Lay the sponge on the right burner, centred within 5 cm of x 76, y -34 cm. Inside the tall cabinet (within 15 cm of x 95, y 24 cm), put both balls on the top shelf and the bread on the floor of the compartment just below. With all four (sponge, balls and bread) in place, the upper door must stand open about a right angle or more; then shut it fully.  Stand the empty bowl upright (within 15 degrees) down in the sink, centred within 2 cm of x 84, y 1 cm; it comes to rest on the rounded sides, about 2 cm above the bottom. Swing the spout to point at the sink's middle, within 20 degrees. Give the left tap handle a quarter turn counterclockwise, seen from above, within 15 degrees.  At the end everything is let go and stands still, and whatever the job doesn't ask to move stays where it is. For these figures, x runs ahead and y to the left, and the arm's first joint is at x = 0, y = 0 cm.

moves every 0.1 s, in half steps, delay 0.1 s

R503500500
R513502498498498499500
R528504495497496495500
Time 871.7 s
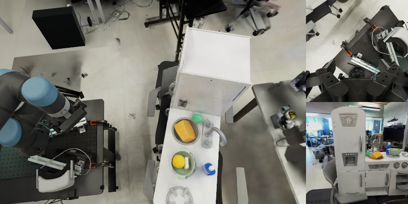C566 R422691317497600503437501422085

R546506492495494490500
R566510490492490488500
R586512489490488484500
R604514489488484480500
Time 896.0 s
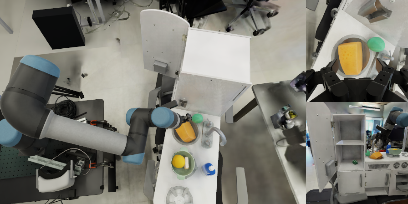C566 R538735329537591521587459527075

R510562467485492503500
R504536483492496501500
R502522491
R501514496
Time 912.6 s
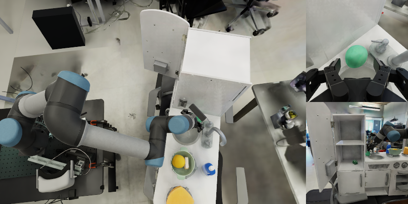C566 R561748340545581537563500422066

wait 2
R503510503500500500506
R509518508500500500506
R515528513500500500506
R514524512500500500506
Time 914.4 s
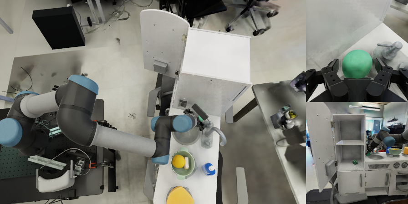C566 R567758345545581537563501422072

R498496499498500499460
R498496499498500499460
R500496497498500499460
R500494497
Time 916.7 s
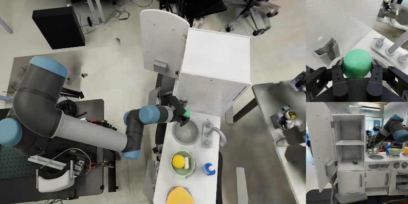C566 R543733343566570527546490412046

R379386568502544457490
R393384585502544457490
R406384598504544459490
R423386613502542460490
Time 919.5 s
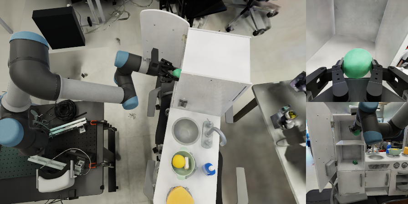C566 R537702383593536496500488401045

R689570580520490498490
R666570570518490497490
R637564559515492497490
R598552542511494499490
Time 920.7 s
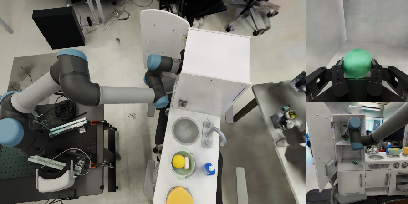C566 R571715397594534506507500400045

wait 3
R500506500
R500514500
R500518500
R500520500
R500514500501500498521
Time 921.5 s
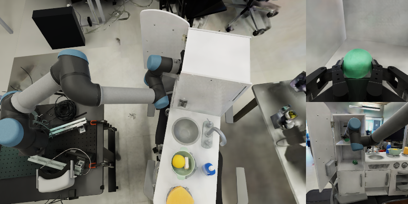C566 R571716397594535506507500400045

R498510499501500498521
R498504499501500498521
R498502499500500500521
R500502500500500500517
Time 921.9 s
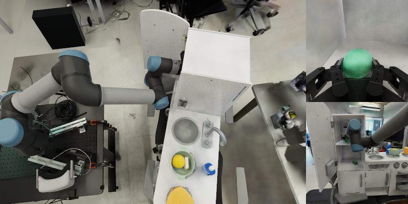C566 R571717397594534506507500400065

hold
hold
hold
hold
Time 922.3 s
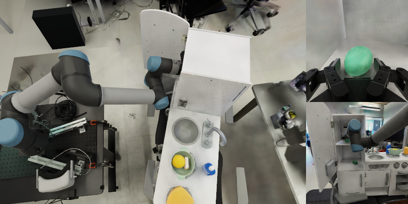C566 R571718397594534506507500400066

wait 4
R470482498
R440462496
R400434494
R370408492
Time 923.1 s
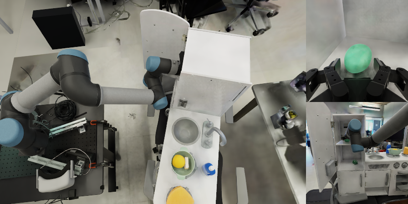C566 R568717396593535506507500400066

R350390488500502506500
R380408490500502506500
R373404486502506513500
R374400469504510527500
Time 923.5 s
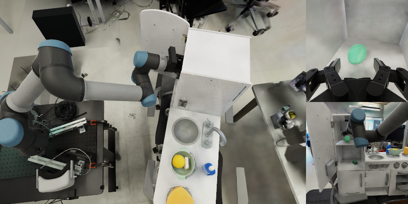C566 R553708395593537506506500400066

R368392451504514538500
R396410456504512535500
R400406436505514541500
R403402417505514544500
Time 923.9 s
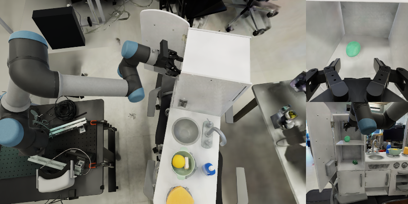C566 R539697391587549502501502400066

R406394394505516549500
R426412411505512541500
R429408398505512544500
R434404386505512546500
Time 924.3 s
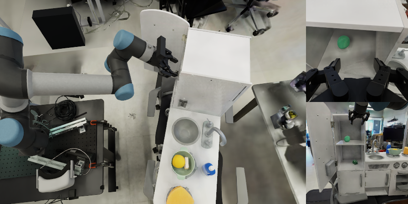C566 R529687380577564498495503400066

R436396369505514549500
R450412395504512538500
R456410391504512538500
R461410391504510538500
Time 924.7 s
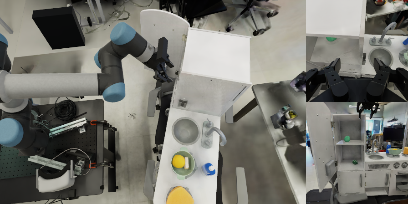C566 R522677366563578496489503401066

R470428414504508529500
R479444438503506521500
R486460464502504513500
R491472482
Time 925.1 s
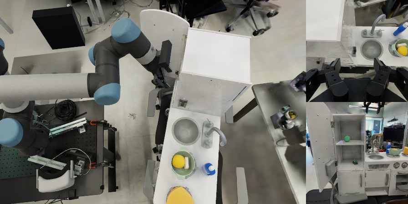C566 R519670356551586495485503401066

R495478490
R498482496
R498484499
R500488500
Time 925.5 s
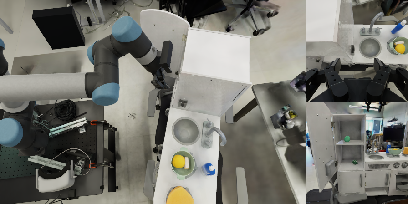C566 R518668354549587495484503401066

R499494502
hold
hold
hold
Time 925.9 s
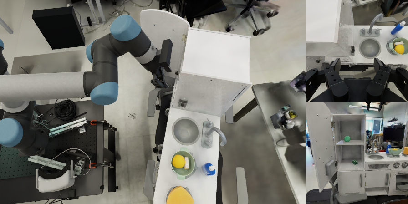C566 R518667354550587495485503401066

R502504501
R500506500
R500506500
R499506502
R499504502
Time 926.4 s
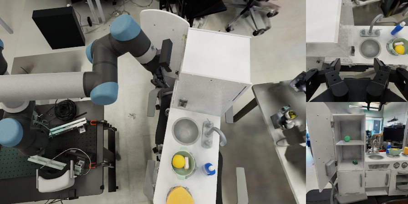C566 R518667354550587495485503401066

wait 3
R509510492
R533534468501504511500
R564568431501508524500
R596612384503514539500
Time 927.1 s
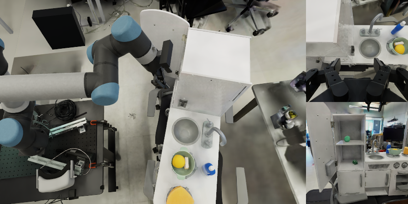C566 R520669352548588495484503401066

R619654336504520554500
R598632357505516544500
R598662326508520552500
R589688297513524559500
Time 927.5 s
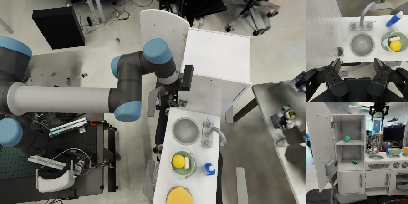C566 R531683338532595493477501403066

R567654331511520549500
R555680305516522555500
R535634354513516540500
R522658332516520545500
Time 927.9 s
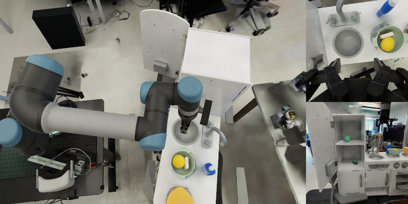C566 R540704317510599496469499405066

R508672318521522549500
R502640352516518540500
R491642350519520540500
R484628368517518536500
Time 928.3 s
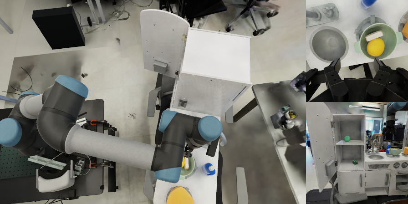C566 R542722297491600503461499408066

R481606392515516529500
R485576422512510520500
R491546453508506512500
R495524472505504507500
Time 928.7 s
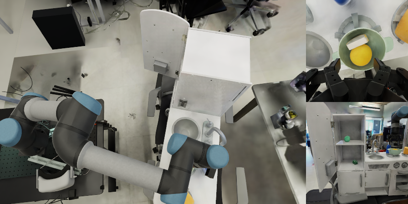C566 R540736284478597511455500411066

R499512486
R499506492
R500504494
R501502496
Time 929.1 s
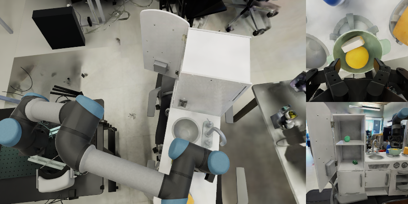C566 R539737282477596512454500411066

hold
hold
hold
hold
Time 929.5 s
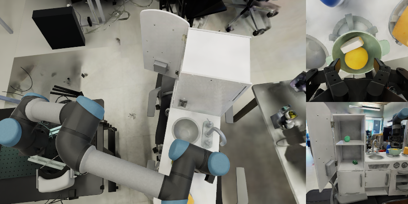C566 R539737282477596512454500411066

hold
R497510503
R493522505
R489532507500502500500
R489530507
R488530508
